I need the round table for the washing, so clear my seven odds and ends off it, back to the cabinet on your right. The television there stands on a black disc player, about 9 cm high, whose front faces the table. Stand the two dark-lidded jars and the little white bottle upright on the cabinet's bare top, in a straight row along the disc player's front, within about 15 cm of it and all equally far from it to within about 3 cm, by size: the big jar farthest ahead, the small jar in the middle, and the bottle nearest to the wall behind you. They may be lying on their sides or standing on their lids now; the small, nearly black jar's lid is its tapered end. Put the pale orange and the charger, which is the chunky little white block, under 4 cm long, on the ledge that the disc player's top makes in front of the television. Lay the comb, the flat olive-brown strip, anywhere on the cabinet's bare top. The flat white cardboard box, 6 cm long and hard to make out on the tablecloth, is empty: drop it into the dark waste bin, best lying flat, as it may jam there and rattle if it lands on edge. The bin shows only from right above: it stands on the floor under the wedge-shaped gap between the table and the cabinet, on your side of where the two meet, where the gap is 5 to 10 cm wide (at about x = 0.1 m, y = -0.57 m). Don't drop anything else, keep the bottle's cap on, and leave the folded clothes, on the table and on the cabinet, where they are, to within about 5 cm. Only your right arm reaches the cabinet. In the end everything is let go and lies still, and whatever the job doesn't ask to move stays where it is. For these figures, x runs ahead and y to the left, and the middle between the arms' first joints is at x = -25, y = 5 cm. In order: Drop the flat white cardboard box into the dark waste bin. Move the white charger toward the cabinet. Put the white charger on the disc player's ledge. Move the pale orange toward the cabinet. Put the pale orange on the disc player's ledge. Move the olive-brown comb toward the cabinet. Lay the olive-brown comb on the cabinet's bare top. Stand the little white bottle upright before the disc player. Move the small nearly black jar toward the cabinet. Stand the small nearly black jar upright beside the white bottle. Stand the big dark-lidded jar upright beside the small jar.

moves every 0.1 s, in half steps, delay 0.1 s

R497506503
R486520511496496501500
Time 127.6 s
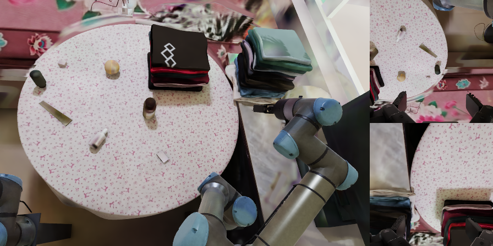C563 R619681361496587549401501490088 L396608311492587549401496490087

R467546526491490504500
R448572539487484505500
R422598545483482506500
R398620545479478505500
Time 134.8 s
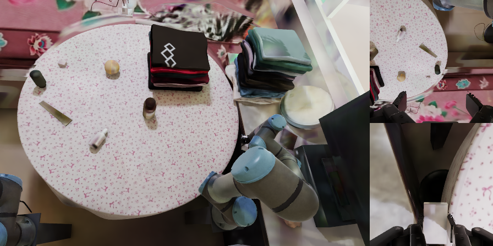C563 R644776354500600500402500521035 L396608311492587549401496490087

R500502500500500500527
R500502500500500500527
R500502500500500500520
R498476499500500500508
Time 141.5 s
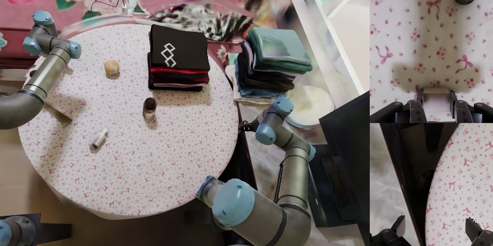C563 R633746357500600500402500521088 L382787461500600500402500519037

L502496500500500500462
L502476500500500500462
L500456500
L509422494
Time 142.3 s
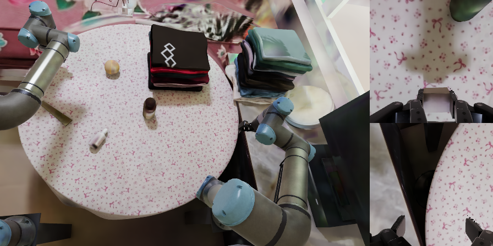C563 R633746357500600500402500521088 L384771458500600499402500519037

L512474491
L502494500
L502496500
L502494501
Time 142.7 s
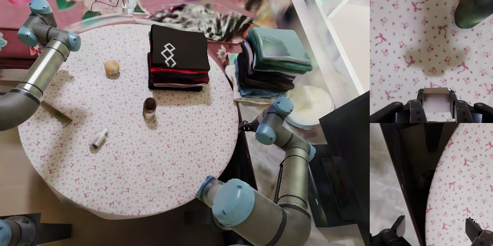C563 R633746357500600500402500521088 L387768456500600499402500519037

L502492501
L502494501
L502496500
hold
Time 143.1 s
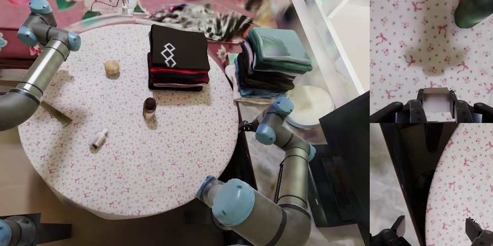C563 R633746357500600500402500521088 L387767456500600500402500519037

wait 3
L516502496
L556504487500508500490
L618508470500516500490
L679512448500526500490
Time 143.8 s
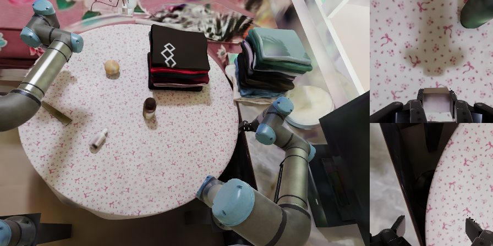C563 R633746357500600500402500521088 L393767455500600499402500522037

L723516419500530500490
L750520385500536500490
L763522350502540500490
L670514392502528500490
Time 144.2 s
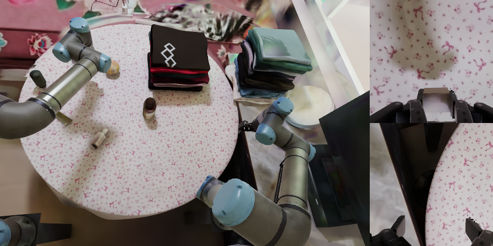C563 R633746357500600500402500521088 L433771439500600499408500540037

L661516374500528500490
L667520344500532500490
L649520358500528500490
L627518351500528500490
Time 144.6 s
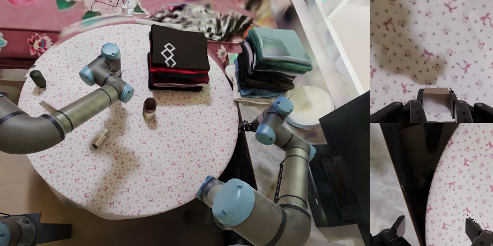C563 R633746357500600500402500521088 L461774417500600499417500555037

L617522333500530500490
L643530269500540500490
L607524292502536500490
L573522322500530500490
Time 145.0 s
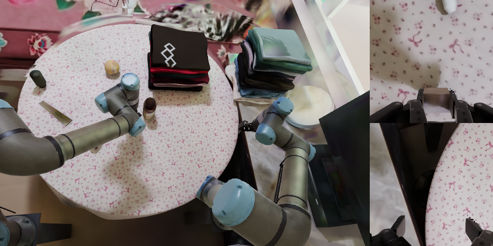C563 R633746357500600500402500521088 L487778380500600500431500573037

L546516364500522500490
L523510416500512500490
L510504463
L502502491
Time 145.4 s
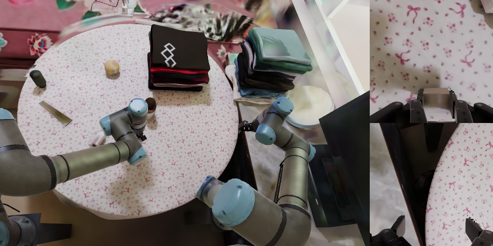C563 R633746357500600500402500521088 L495781357500600500441500581037

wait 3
L500506502
L500512502500502500490
L500518500
L500522500
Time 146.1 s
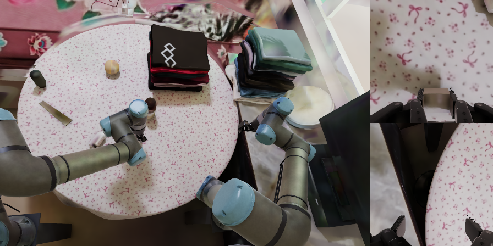C563 R633746357500600500402500521088 L495782357500600500442500581037

L498522499
L500522500
L498518499
L500516500
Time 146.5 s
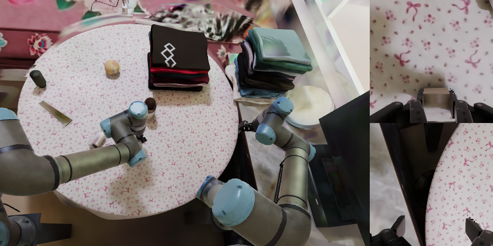C563 R633746357500600500402500521088 L495784357500600500442500581037

L500510498498500500525
L500508500498500500525
L500504500498500500525
L498504500500500500520
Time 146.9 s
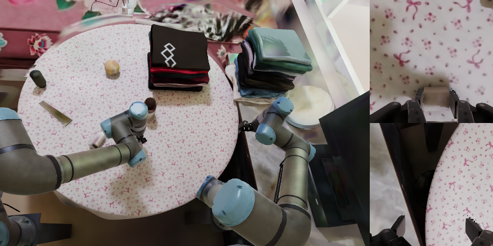C563 R633746357500600500402500521088 L496786357500600500442500581048

L498480500500500500508
L498456500
L495422503500500500525
L493408506500500500525
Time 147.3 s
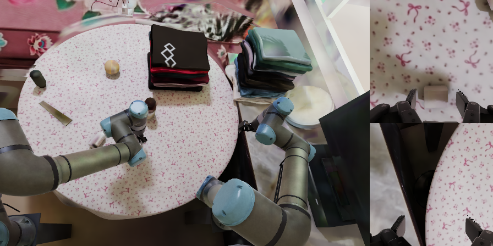C563 R633746357500600500402500521088 L495782357500600500442500581062

L480390513500500500524
L470382519500500500512
L455384527
L450394530
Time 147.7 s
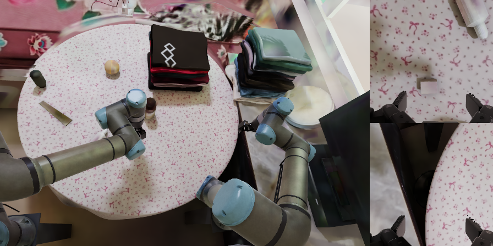C563 R633746357500600500402500521088 L491763359500600499442500582087

L448412531
L451422528
L469456518
L485478508
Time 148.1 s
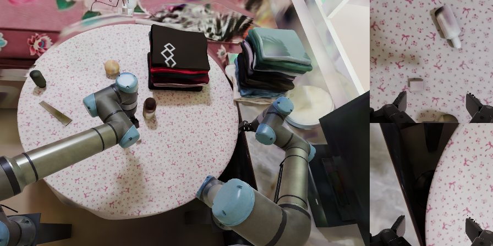C563 R633746357500600500402500521088 L483748364500600499442500581087

hold
hold
L500502527501494498500
L501508598508480492500
L493522697515462486500
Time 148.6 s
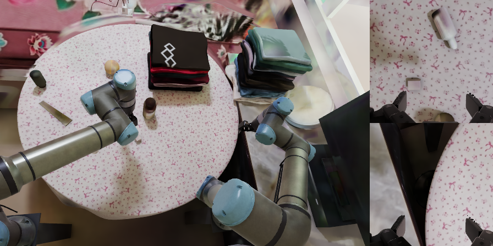C563 R633746357500600500402500521088 L482746367501600500440500580087

L466542783523446482500
L466534705516462488500
L433544723518456488500
L399554744522452487500
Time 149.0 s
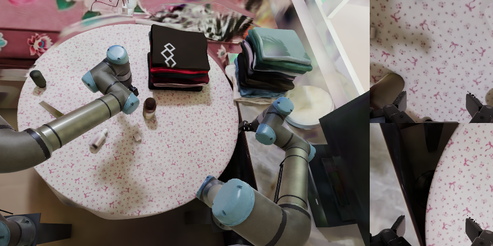C563 R633746357500600500402500521088 L478752407508599513422498562087

L406550719520456487500
L393552683516462490500
L392546653514466490500
L383546657516466490500
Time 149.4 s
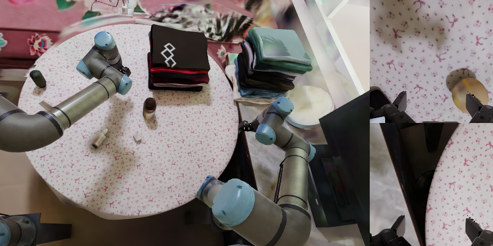C563 R633746357500600500402500521088 L460760444510596527408499539087

L440528568507484496500
L484510518
L500504502
L500504500
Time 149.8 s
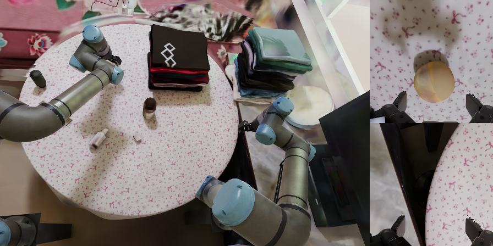C563 R633746357500600500402500521088 L449764458510594533404500529087

L500504500
L500504500
hold
hold
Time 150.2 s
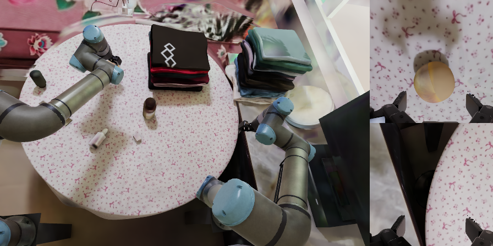C563 R633746357500600500402500521088 L449764458510594533404500529087

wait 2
R493502506
R480506519502494500500
R454512542505488497500
R429518564507480496500
R396526580509474494500
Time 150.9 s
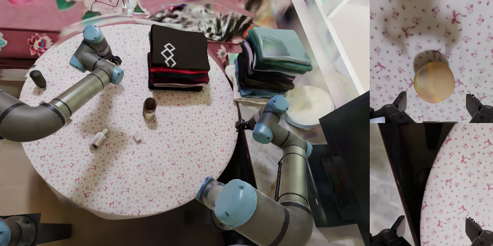C563 R628747361501600502401501517088 L449764458510594533404500529087

R367534589511470495500
R334540588513466495500
R303544579516464498500
R274550562516460500500
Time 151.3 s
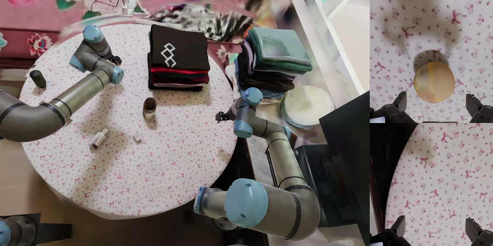C563 R603753376503600509400503498088 L449764458510594533404500529087

R252554538519458502500
R237558511517458504500
R232558481517460504500
R238558451514462507500
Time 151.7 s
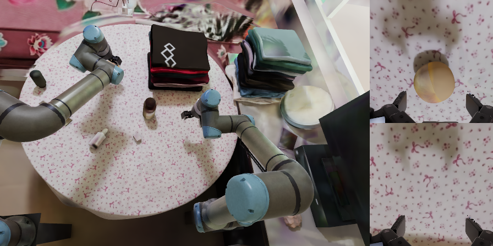C563 R559763382498598521404504473088 L449764458510594533404500529087

R253556427514464509500
R277554409511466510500
R308548401509470510500
R346540407506476507500
